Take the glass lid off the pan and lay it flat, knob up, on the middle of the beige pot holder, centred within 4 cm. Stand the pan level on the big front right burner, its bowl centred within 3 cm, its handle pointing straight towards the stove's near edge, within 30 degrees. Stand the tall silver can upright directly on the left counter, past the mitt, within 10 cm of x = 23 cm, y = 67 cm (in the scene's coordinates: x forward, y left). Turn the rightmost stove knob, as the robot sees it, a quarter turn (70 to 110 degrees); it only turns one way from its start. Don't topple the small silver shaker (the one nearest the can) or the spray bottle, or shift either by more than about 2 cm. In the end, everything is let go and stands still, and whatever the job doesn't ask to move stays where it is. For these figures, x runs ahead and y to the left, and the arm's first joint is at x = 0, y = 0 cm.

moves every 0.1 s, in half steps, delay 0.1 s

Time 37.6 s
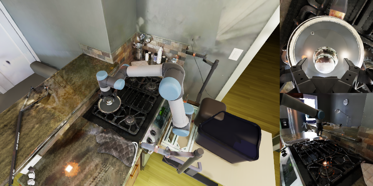C550 R434736426500600500600500499069

R502504500500500500460
R500502500500500500460
R500502500500500500460
R500500500500500500460
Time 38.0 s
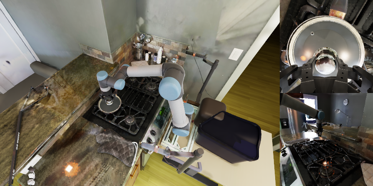C550 R434737426500600500600500499040

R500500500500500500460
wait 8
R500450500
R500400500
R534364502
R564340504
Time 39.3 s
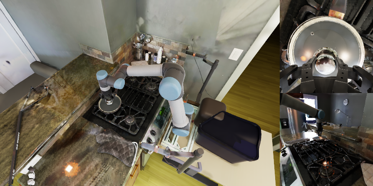C550 R435733426501600500600499499040

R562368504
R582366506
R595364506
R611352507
